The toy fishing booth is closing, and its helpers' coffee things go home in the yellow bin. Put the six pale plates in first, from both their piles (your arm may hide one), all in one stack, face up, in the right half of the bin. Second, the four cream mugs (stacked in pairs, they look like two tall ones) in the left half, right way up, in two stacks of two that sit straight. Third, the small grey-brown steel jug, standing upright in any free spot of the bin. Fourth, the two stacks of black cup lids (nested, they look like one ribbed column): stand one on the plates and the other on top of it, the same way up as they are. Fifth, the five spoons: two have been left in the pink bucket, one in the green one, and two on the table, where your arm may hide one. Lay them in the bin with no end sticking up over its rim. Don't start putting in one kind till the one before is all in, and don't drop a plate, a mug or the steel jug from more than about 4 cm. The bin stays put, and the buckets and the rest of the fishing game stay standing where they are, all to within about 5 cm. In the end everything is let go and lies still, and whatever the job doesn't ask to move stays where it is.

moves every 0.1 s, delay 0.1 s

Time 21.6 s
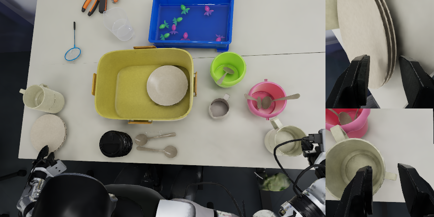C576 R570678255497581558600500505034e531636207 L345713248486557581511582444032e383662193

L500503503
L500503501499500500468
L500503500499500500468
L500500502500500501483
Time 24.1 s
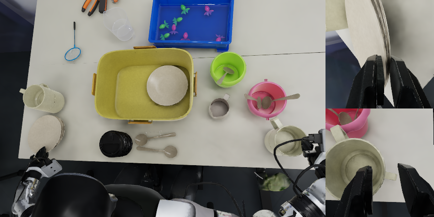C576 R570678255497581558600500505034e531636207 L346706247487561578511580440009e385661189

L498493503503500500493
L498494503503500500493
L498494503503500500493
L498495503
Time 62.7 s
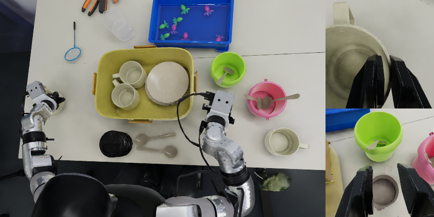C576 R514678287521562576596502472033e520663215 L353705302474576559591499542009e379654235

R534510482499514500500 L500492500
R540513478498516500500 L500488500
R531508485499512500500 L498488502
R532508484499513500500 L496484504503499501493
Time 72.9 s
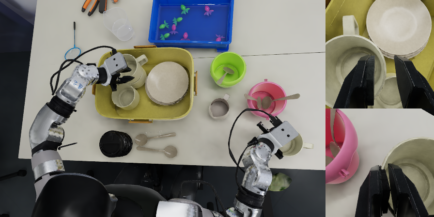C576 R557697264556567548565500424010e518663200 L440680309557578525540501408022e395637258

hold
hold
R497486504499494498490 L493493490501502495540
R494472508498489495490 L485487479501504491540
R493469509498488494490 L487486477501505490540
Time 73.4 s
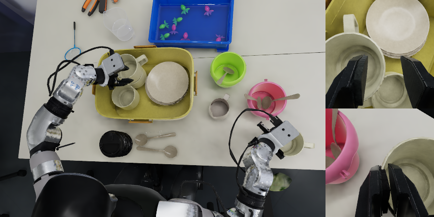C576 R557694265556566550568498426010e519662200 L438679307559577525539500408046e392637256

R487473510499488496490 L492484473501507488528
R484475510499487496490 L490482471502507486515
R481473511500486496490 L485480469502507485500
R479476511500485496490 L488481467502509486500
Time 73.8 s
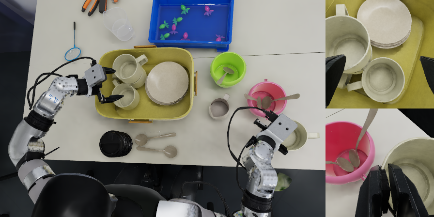C576 R553683269552563557578492438010e523657200 L431674298570568523535496406083e381636247

R476480510500486497490 L488483466503510487500
R474482510500486498490 L486485465503510487500
R482488507500490499490 L492489476502507490500
R480490507501489499490 L492493476502508493500
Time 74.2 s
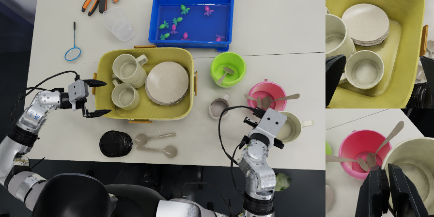C576 R545676273544561566587489452010e525654200 L424670287580557517525494403083e373634236

R475490508501488499490 L489500470502509495500
R469488510501485499490 L484503464502509496500
R468489511501485499490 L488507464502511497500
R466490511502485500490 L489511465502512499500
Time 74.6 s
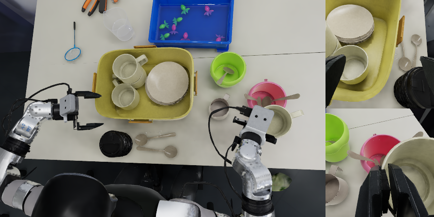C576 R537672276534560573593488466010e526652201 L420670276584553509515494401083e370632229

R465492511502485500490 L488515464502512501500
R476497506500490500490 L491512474501508501500
R474496507500489500490 L493515476501507502500
R468495509501486500490 L493520474500507504500
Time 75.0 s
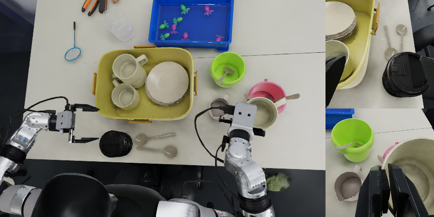C576 R526669279522558578597488481010e527651204 L416673266585553501502498400083e368629224

R467494510501486500490 L491522473500507505500
R465495509500485500490 L492524473500508507500
R462495509500484500490 L492527471500509508500
R466496507500485501490 L492526473500508508500e498505492
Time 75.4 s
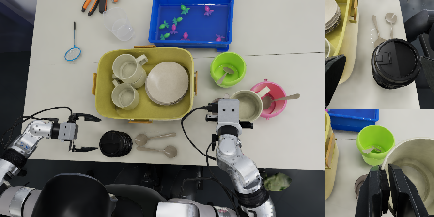C576 R515666283508556582599488498010e528650208 L414680258581558494493500400083e368629222

R465498506500485501490e503492513 L494517482499504505500e499504493
R463497507500485501490 L497507493
R464495508501486501490 L499502499
R463497507501486502490 L499503497
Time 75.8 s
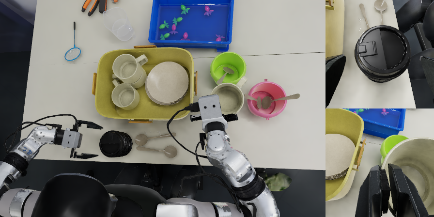C576 R502664285493555583598487517010e529647214 L413685253578562490487500401083e368630221

R462498506500485501490 L499503496
R464498505500485501490 L499504496
R464500504499485500490 L498503496
R462501503499485501490 L499502498
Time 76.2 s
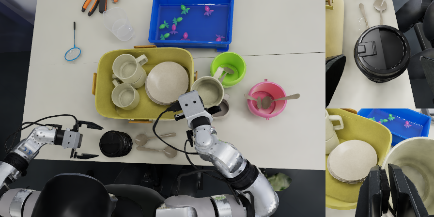C576 R489661288477553581593487535010e528646222 L413685252578562490487500401083e368630221

R463501503499486500490 L499501498
R463503502498486500490
R462503502499486499490
R463503502499486500490
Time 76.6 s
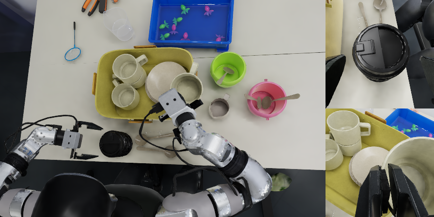C576 R474660288461552576584488552010e525646230 L412685252577562490488499401083e368630221

R463504501499486499490
R462503501499486499490
R461503500500486499490
R461504499499486499490
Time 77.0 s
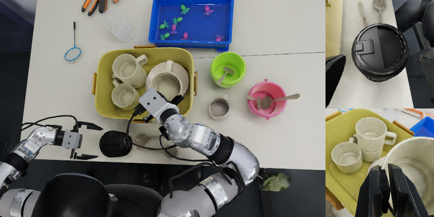C576 R460661288447553567573489567010e519648240 L412685252577563489488499401083e368630221

R460504498500486499490
R459504497500485499490
R473503499500491499490
R474503499500491498490
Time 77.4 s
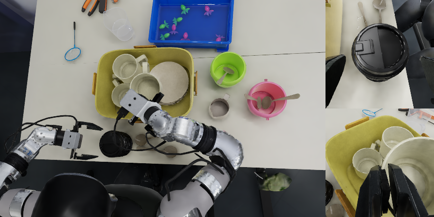C576 R446662286436553556561490579010e512650247 L412685252577563489488499401083e368630221

R468503496500489499490
R458503494500485499490
R471503497501490499490
R472506498500490498490
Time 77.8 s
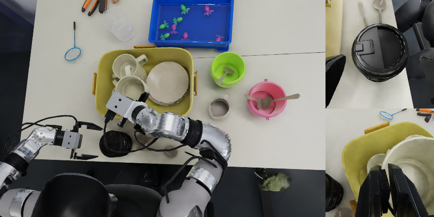C576 R435664284430555545549491587010e505650251 L412685252577562489488499401083e368630221

R467509498499487498490
R465508498499486499490
R470515501497485497490
R473521504495484494490
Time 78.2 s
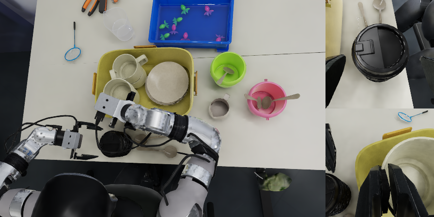C576 R425669282425558532535494593010e498649255 L412685252577562489488499401083e368630221

R480525508493484493490
R489527511493486492490
R497522511496492494490
R497516508500496497490
